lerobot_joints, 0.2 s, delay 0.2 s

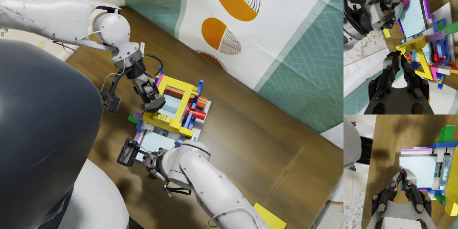R joints -28 -39 6 -123 -36 -28 55, 241 -37 119, -9 49 -87, 98 21 2, 3. L joints -13 -53 24 -92 124 -2 50, 368 20 224, -24 -67 -70, 25 66 -71, 0. Camera 113 -203 1105, 28 19 -94, 55 -83 0
{"right_j1.pos": -28.1, "right_j2.pos": -39.5, "right_j3.pos": 6.0, "right_j4.pos": -122.7, "right_j5.pos": -36.0, "right_j6.pos": -28.5, "right_j7.pos": 55.0, "right_grip.pos": 3, "left_j1.pos": -12.7, "left_j2.pos": -53.1, "left_j3.pos": 24.2, "left_j4.pos": -91.8, "left_j5.pos": 123.7, "left_j6.pos": -2.5, "left_j7.pos": 49.9, "left_grip.pos": 0}

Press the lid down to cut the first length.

{"right_j1.pos": -27.6, "right_j2.pos": -37.5, "right_j3.pos": 6.2, "right_j4.pos": -126.0, "right_j5.pos": -33.3, "right_j6.pos": -28.1, "right_j7.pos": 56.4, "right_grip.pos": 0, "left_j1.pos": -10.2, "left_j2.pos": -43.8, "left_j3.pos": 26.7, "left_j4.pos": -92.2, "left_j5.pos": 125.8, "left_j6.pos": 4.3, "left_j7.pos": 50.1, "left_grip.pos": 0}
